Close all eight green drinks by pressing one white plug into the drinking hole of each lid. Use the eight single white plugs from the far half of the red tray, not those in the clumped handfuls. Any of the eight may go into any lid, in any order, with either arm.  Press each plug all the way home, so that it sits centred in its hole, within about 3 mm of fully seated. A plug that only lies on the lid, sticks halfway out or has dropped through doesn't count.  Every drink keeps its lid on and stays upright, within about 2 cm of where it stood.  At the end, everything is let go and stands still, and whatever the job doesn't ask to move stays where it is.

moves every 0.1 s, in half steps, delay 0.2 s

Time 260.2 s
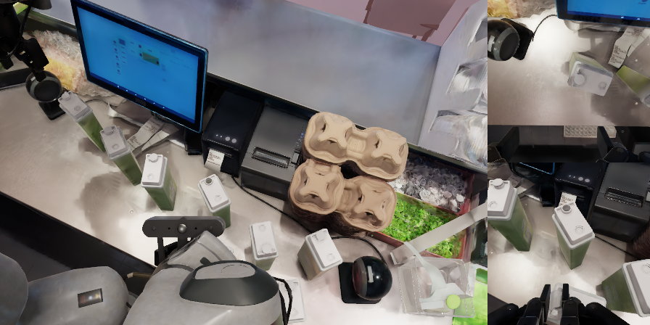C563 R477670297500584554600500500018e565553212 L377652386492598482591500459089e417557287

R503498497
R503498497
R503498497
R503498497
R503498497
R503500497
R503500497
R503502497
R503502497
R503502497
hold
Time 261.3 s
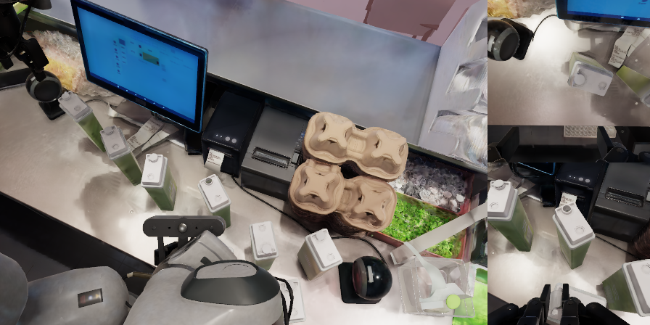C563 R477670296500584554600500500018e565553212 L377652386492598482591500459089e417557287

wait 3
R501504502
R501510502
R501514502
R499518503
R498518505
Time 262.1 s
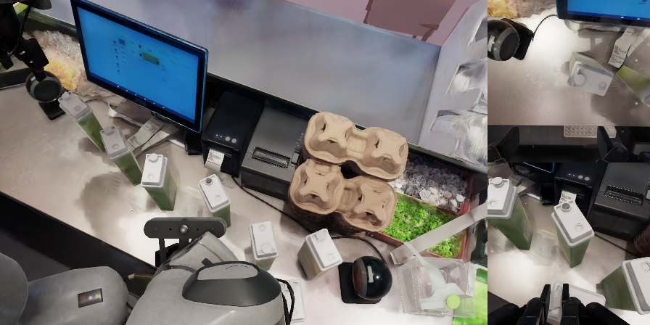C563 R477670296500584554600500500018e565553212 L377652386492598482591500459089e417557287

R497518508
R494518511
R492518514
R492516514
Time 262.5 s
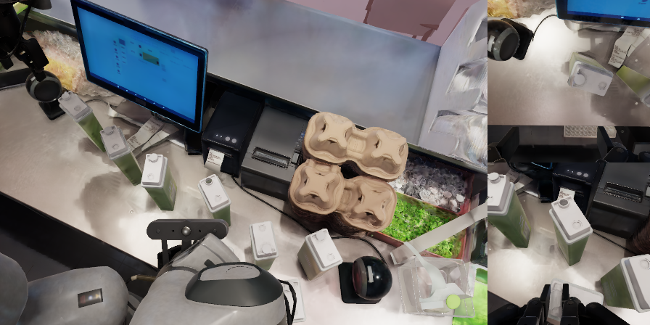C563 R478672295500585553600500500018e565553212 L377652386492598482591500459089e417557287

R492512514
R492510514
R494510513
R494510513504500499517
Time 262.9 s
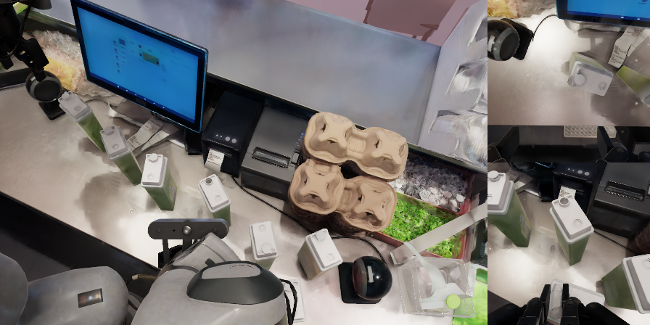C563 R478673296500585553600500500018e564553212 L377652386492598482591500459089e417557287

R494510513504500499517
R494510511504500499517
R494504511504502499509
R493498509
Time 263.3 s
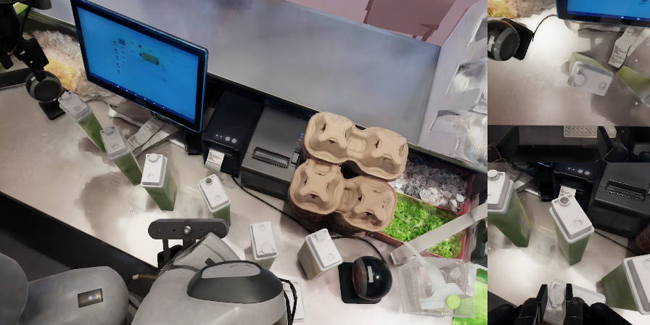C563 R478674296500585553600500500034e563553212 L377652386492598482591500459089e417557287

R495494509
R494494502
R497496499
R499496496
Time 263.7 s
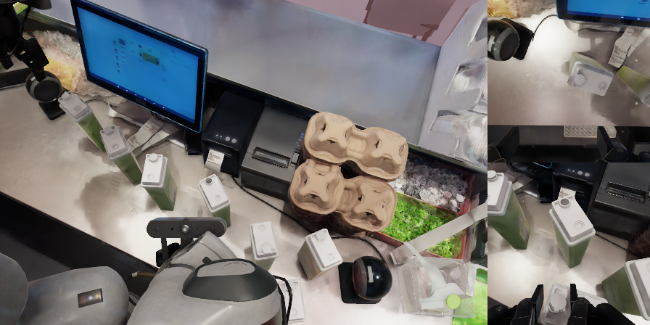C563 R477674298501584554600499499034e560553212 L377652386492598482591500459089e417557287

R500498496
R500498496
R500498496
R500494496
R500490496
R502482493492500501500
R503476490486500501500
R503472486478500500500
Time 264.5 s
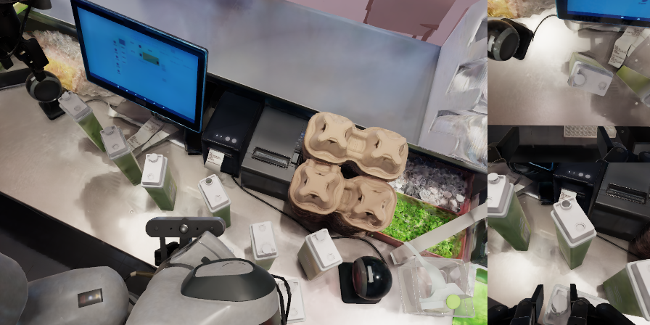C563 R476674298501584554600500499034e560553212 L377652386492598482591500459089e417557287

R509472484473498498500
R511476485473498496500
R514480486474498495500
R514490486481498495466
